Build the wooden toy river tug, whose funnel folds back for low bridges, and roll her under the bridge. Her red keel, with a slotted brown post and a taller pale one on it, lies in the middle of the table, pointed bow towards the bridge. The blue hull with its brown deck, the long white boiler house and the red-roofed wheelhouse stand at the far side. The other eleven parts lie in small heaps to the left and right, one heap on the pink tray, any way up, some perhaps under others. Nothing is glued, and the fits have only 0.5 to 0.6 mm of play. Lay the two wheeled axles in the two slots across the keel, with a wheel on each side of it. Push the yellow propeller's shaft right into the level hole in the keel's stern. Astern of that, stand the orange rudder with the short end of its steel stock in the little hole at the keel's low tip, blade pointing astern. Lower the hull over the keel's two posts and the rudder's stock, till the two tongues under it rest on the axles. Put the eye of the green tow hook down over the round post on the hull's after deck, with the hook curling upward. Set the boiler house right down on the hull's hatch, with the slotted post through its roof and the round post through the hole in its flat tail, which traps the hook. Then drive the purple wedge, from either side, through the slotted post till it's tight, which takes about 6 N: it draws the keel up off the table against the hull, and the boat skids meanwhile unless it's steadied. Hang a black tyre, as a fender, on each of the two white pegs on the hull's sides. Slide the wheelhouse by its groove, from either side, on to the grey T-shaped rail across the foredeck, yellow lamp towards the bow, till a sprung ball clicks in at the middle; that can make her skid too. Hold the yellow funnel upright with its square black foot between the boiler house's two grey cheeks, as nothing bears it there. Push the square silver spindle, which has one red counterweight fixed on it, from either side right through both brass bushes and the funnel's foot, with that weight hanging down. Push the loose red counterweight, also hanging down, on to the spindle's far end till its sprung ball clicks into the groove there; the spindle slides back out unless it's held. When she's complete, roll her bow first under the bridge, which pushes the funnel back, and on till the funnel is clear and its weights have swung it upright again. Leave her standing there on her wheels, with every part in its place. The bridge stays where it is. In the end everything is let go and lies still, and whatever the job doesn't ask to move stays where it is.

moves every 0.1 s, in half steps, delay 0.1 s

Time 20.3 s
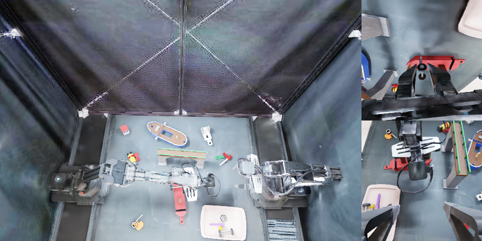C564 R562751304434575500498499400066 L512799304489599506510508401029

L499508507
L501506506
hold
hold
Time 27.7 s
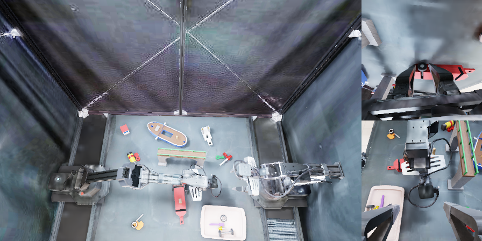C564 R560752301434576498498496400066 L513811306471595506510509401037

R473544435488490490487 L505486497
R474546430488490490493 L506482499
R483534448492492494500 L501488498
R491536444493492492500 L504484498
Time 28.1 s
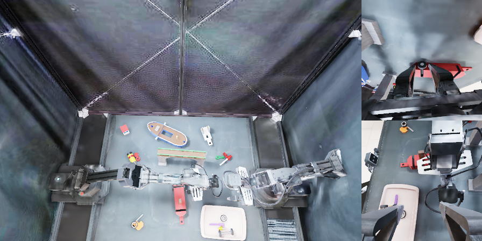C564 R553760289440579488504488401053 L514808306471596506510509401037

R495540437492492491500 L508480496498500499500
R496544425492490491500 L510474498
R498534445495492493500 L508480496
R507538447496492492500 L515494491497504495500
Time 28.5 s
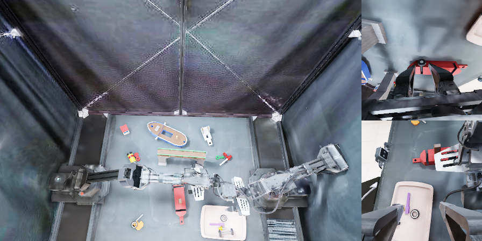C564 R552766278445581481507482402053 L516804305472596506510509401037

R514544444495492491500 L524502486492504488500
R519552435494490488500 L529504483489506486500
R516540451496492492500 L523502488490506490500
R522544456498494490500 L528504484489506486500
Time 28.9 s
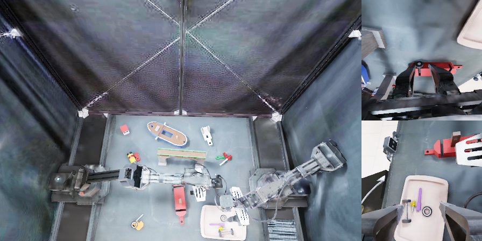C564 R553773268450584476510478403053 L519804303478598502509504401037

R528552456499494489500 L535510479487506482500
R533562450501492486500 L539510477485506480500
R527546463502492488500 L527504486489504486500
R531548471503492490500 L527502486489504486500
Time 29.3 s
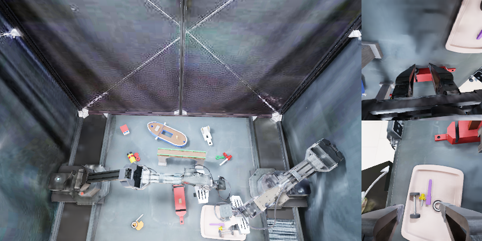C564 R556782260457587474511477403053 L525805299488599495507496400037

R537556473504494488500 L534502484487504482500
R546568468507492485500 L539500483486504479500
R537550476504494488500 L530496488490504484500
R537552483506494489500 L532492490489504481500
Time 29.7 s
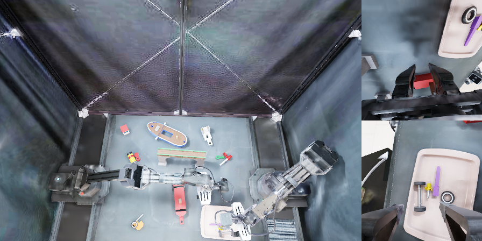C564 R561791255465591475512478403053 L531807296498599488504489401037

R540558486509496486500 L540488486486502476500
R548568485510494485500 L545484482485502475500
R535542492506494489500 L556470478482502468500
R518518499 L564464475481500464500
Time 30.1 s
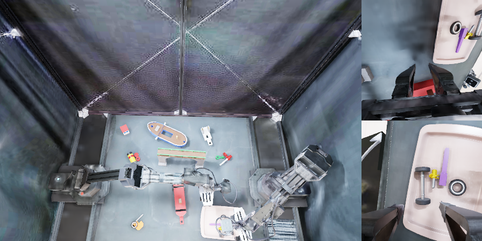C564 R567802251474594479512482402053 L537808292509598481501480402037

R510504503 L548464485487500472500
R507500503 L542462490487498474500
R507500503 L542458490489498473500
R507500503 L545456492489498473500
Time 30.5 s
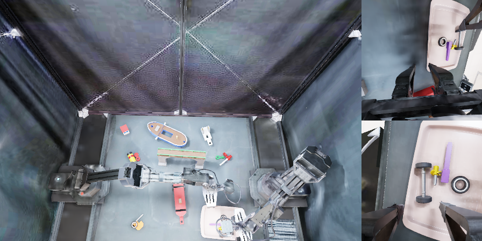C564 R568803251475595479512482402053 L545807288522594473499473404037

R506498502 L533460494491500480500
R504498501 L527462496494500482500
L526464500494498482500
L524464499494498482500
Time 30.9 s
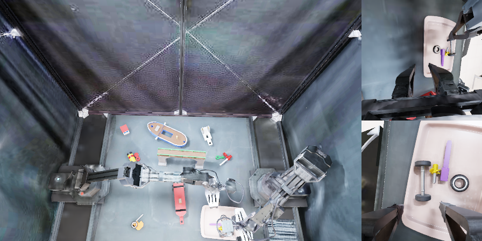C564 R569803251475595479513482402053 L551804286533589468497467406037

L523462500495498483500
L520462504496500486500
L519464502496500486500
L522460502495500483500
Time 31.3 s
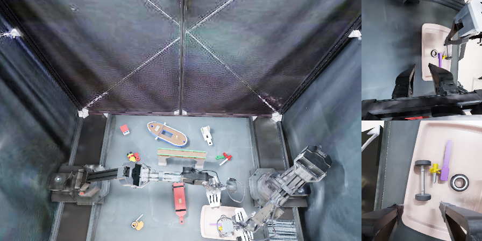C564 R569803251475595479513482402053 L553803285538586466496464407037

L517464504497500487500
L510468503499500492500
L508468506499500492500
L506470505501500493500
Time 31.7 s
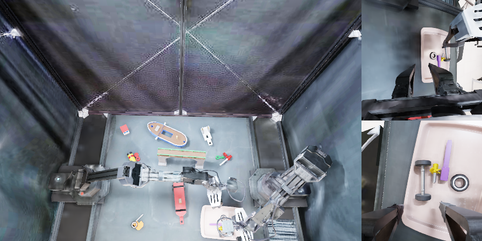C564 R569803251475595479513482402053 L555802285541584465496463407037

L506470505501500493500
L505470507501500493500
L503478505
L502488504
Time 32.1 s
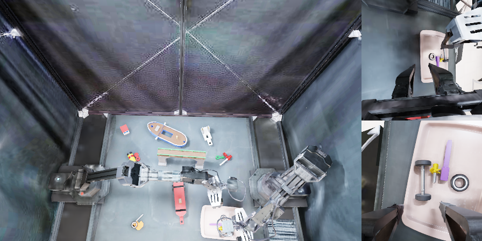C564 R569803251475595479513482402053 L556799285543583465495463407037

L500494503
hold
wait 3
R500514500
R497528497
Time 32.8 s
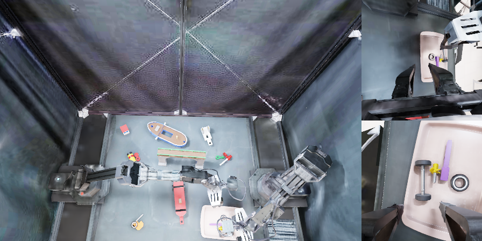C564 R569803251475595479513482403053 L556798286544583465495464407037

R495538496
R494540495
R494532495
R494524498
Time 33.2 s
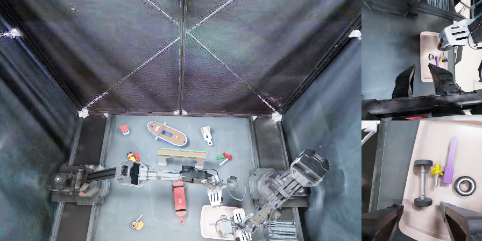C564 R568809250475595479514482403053 L556798286544583465495464407037

R497514500
R499508502
R500504503
R499502504
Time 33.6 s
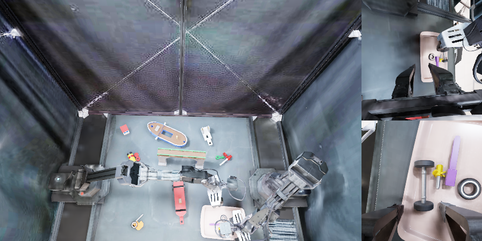C564 R568811250475594479514482403053 L556798286544583465495464407037

R500502503501502498460
R500502503501502498460
R499502502500502500462
R499502502500502500473
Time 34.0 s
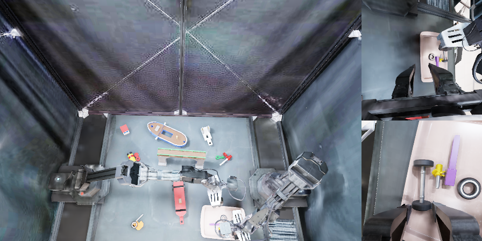C564 R568811250475595479514482403029 L556798286544583465494464407037

R499502502500500500473
R500500503500500500473
R500482503
R500462503
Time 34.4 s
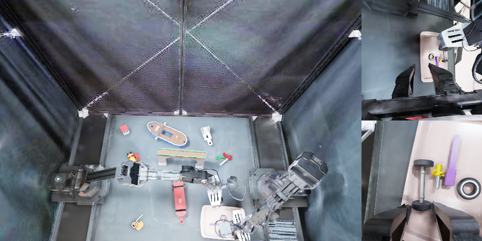C564 R568811250475595479513482403029 L556798286544583465494464407037

R498444499
R491432492
R490450490
R490470490
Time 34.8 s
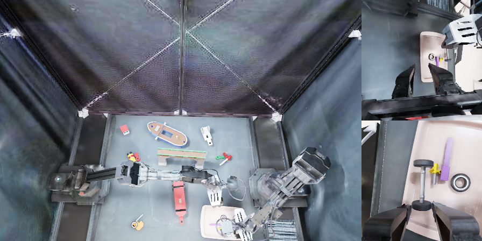C564 R569804252477595481513483402029 L556798286544583465494464407037

R490484490
R489484491
R489484491
R490486490
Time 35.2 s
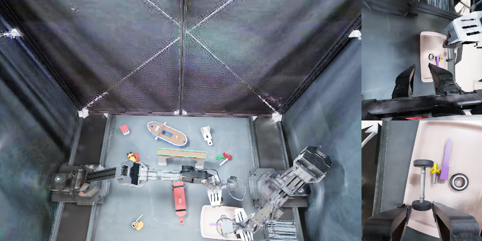C564 R569803251476595481513483402029 L556798286544583465494464407037

R492490494
R494494495
R497496497
hold
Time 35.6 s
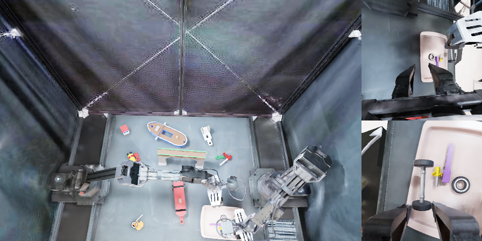C564 R568802250475595479513482403029 L556798286544583465494464407037

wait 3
L480486499497504503500
L457470496496506505500
L438456497496508505500
L430454500496508505500
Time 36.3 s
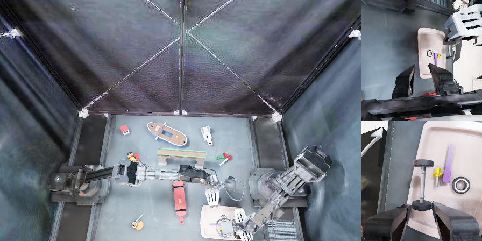C564 R568801250475595479513482403029 L551795285541583463492463408037

L446470503497504503500
L448470501499504502500
L440466501497506500500
L443464500496506499500
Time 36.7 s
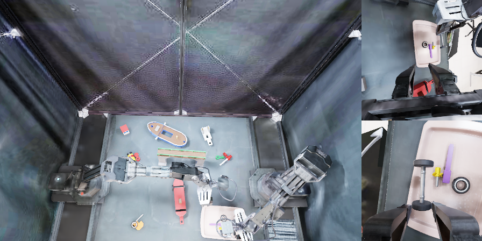C564 R568801250475595479513482403029 L540788285539583460489462408037

L443460500495506496500
L439460499495508496500
L439460499494508495500
R468478492500500503490 L427454498493510489500
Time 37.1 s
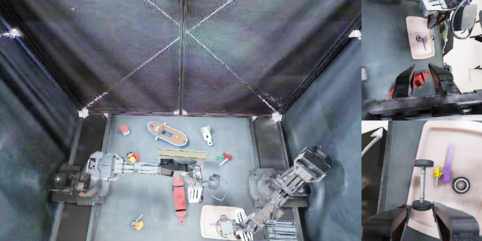C564 R568801250475595479513482403029 L530779284539581456482460410037

R437456483499500507490 L416444499491512485500
R420450487501502508490 L420454500493510484500
R424456492504502508490 L430470500493508487500
R427460495504502508490 L438484501493508487500
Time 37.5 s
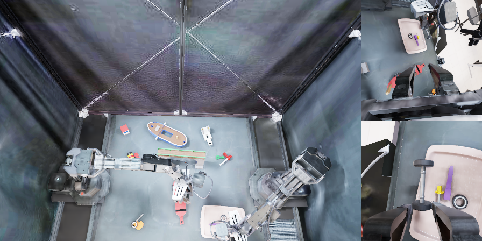C564 R558794248471593479514482403029 L516768284544575450470460413037

R451474497 L460498501495504493500
R449478503503500503490 L465514502494504495500
R437476508506500502490 L459528503494504495500
R423472512507502501490 L451530504494506495500
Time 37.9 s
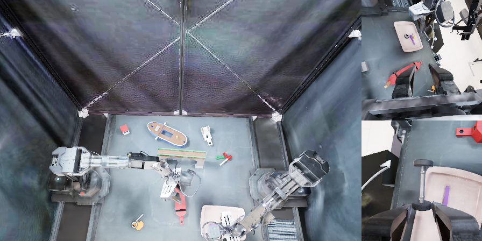C564 R548789248468593481515485402029 L507764284548570447462461416037

R447482508 L468526502
R449490515507502498490 L473548501495500503500
R441492522510500498490 L472568500493502505500
R425492529513502497490 L465582502495502506500
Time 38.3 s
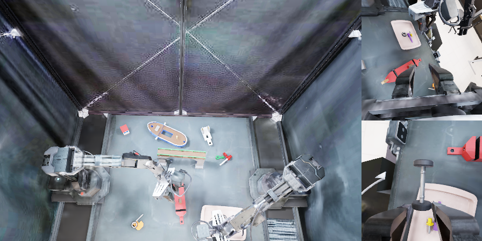C564 R537787250468594485515489402029 L501767284549567444458462418037

R448494523508502499490 L476564504494500508500
R453502529508502496490 L482570503494500511500
R448510535512500492490 L483582502494500513500
R438516548514502489490 L479602501496500517500
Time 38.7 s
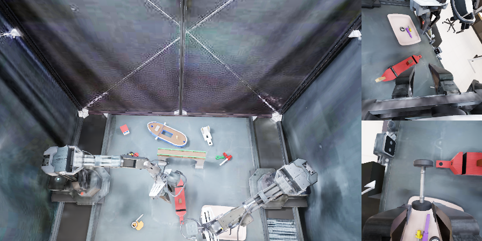C564 R527787254471595491514495401029 L497775284548566442456461419037

R455508536508504493490 L484584500497500516500
R466516539509502492490 L486582499496500517500
R465524544510500488490 L486590499496500517500
R463528549511500486490 L484594500496500517500
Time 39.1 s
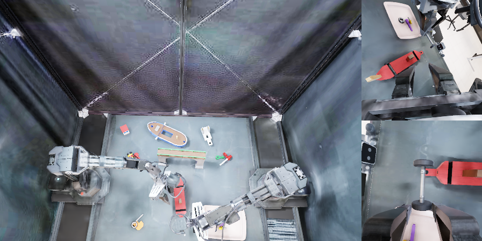C564 R519791262477597498514501401029 L495785285545567441457459420037

R469518545509502489490 L484580500496500517500
R480516535508502491490 L487556500496498515500
R485514529506502492490 L490542500496498512500
R487516526505500491490 L493536499497498510500
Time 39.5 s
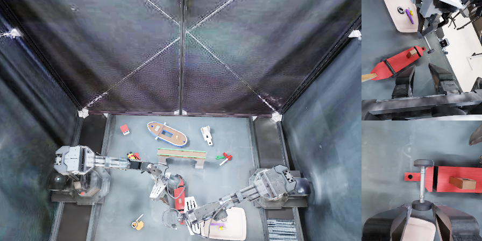C564 R515795269484599503513505401029 L494793285543568441458457420037

R488510524505500494490 L491534498497500510500
R491508521 L491534498497500510500
R493504515503502497490 L491534498497500510500
R493504515 L493524499499500507500
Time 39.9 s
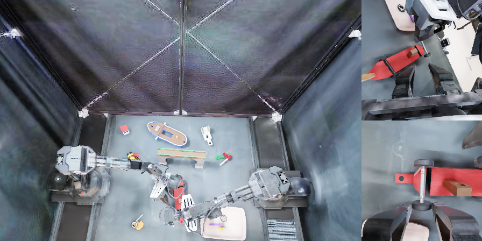C564 R513799273489599506514508401029 L494795285542569441460456420037

R493504515503500497490 L496512499
R493502515503500497490 L496508499
R494498511 L496504499
R497496507
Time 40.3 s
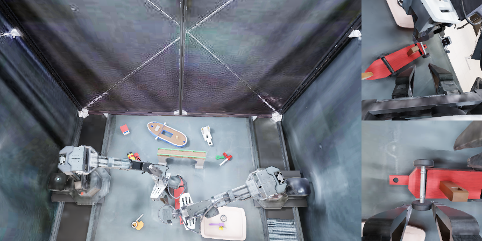C564 R512801275492599507515509401029 L493797285540570441461455420037

R496494505
R497494503
R499492502
R497490503
R497490503
R499492502
R497492500
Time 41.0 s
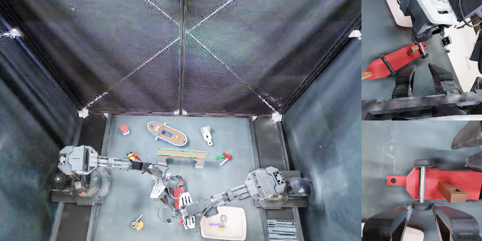C564 R512802276492599508514509401029 L493797285540570441460455420037

R498492499
R498492499
R498492499
R500496500
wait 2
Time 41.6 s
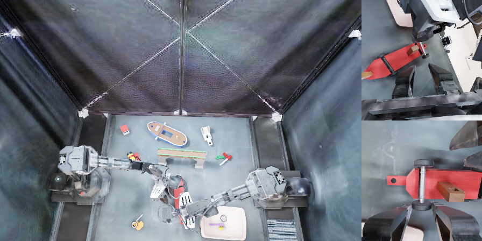C564 R512801276492599508514509401029 L493797285540570441461455420037

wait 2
R500506500
R500510500502502501490
R502516501
R506520499
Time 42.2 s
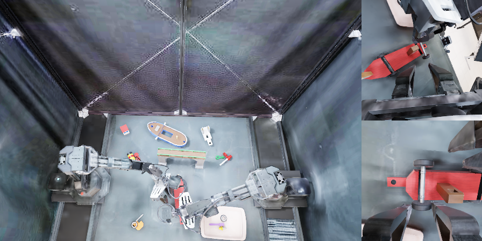C564 R511801276490599508514509401029 L493797285540570441461455420037

R510522500
R513522500
R516520500
R517516501
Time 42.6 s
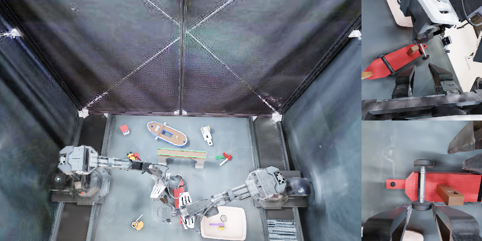C564 R510802276489599508513509401029 L493797285540570441461455420037

R517516501501498498490
R516514500500498500490
R514512499499498504490
R514512499501498506490
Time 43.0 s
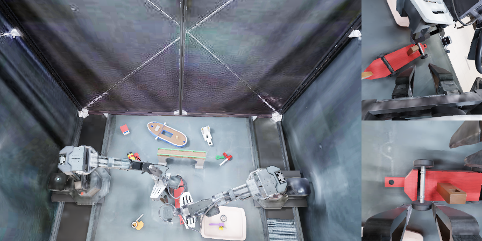C564 R512803276488599508514509401029 L493797285540570441461455420037

R513512500501498506490
R514512496501496506490
R515512494501496506490
R515514494501496506490
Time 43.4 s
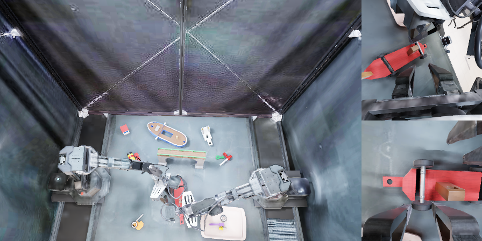C564 R512803277484598507514510402029 L493797285540570441461455420037

R515514494499496504490
R512516494499498504490
R512516494499498504490
R512516494499498504490
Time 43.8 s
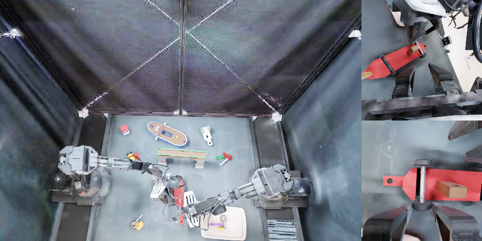C564 R513804277478597506515510402029 L493797285540570441461455420037

R512514494
R513512493
R512514494
R512512494
